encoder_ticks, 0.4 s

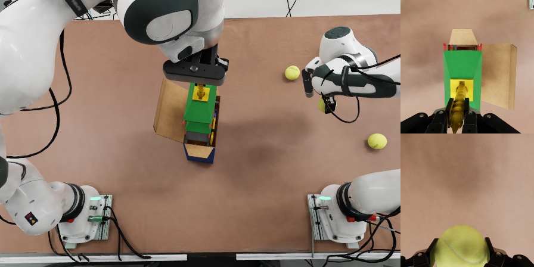R joints 4 -5 10 -144 -16 121 -63, 374 -493 145, -23 -30 -93, 97 -9 -21, 68. L joints -48 5 -17 -80 2 85 125, 272 26 498, 0 0 -100, 16 99 0, 19. Camera -81 21 1039, 35 1 -94, 0 -100 -1
2096,1995,2156,412,1869,3428,1335,68,1507,2108,1860,1133,2070,3016,3474,19

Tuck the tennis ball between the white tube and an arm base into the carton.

2149,1896,2202,380,1917,3367,1361,28,1507,2108,1860,1133,2070,3016,3474,0
